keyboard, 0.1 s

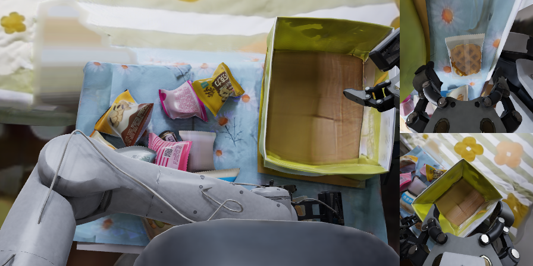R 303 812 249, -48 67 56, 76 -1 65, 121. L 178 1005 -21, 28 96 0, 7 -2 -100, 120. Camera 1054, 0 99 16, 100 0 0

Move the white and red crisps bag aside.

L> a8 r9 w2 i1 e4
